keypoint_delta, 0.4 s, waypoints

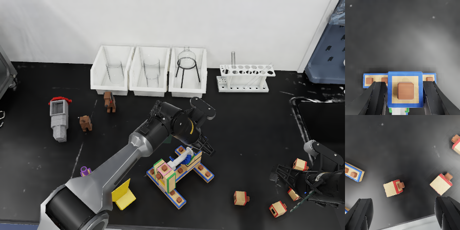R 288 587 271, -16 88 44, 88 33 -35, 56. L 73 605 417, 37 87 33, 66 0 -75, 31. Camera 766, 0 76 65, 100 0 0

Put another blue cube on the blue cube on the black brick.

R499502500495499502503502499 L499506501477503523518503476
